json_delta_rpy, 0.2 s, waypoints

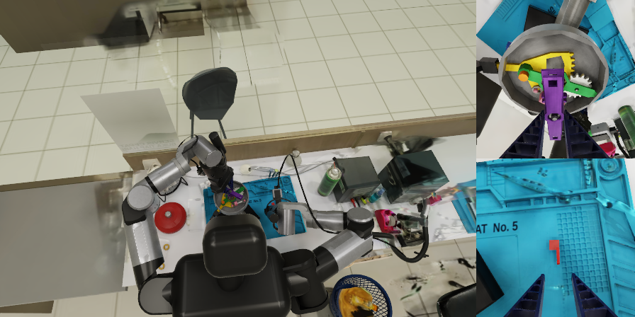R 349 -238 54, 50 -1 -87, -3 -100 0, 33. L 381 -24 265, -14 -22 -97, 81 -59 1, 24. Camera -83 -35 1323, 50 -3 -86, -11 -99 -2

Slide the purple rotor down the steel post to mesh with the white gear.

{"right": {"position": {"x": -0.1, "y": 0.2, "z": 0.1}}, "left": {"position": {"x": -0.4, "y": 0.8, "z": -12.9}, "rotation": {"roll": 0.2, "pitch": 0.0, "yaw": -0.3}, "grip": 0.00}}
